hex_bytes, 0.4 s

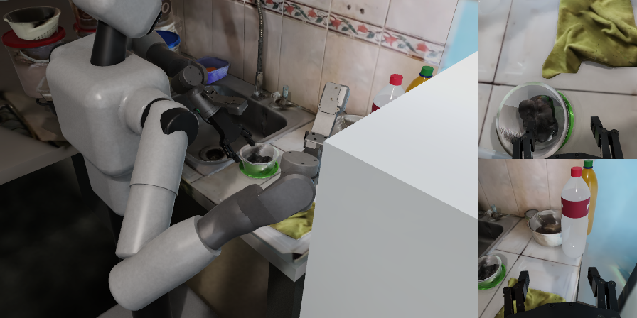R 195 483 741, 42 27 86, 89 2 -45, 72. L 15 699 1018, 62 75 -24, -56 21 -80, 67. Camera 949, 0 58 81, 100 0 0

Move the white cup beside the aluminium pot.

8008008008008008000007D580985F7F480980B8EB
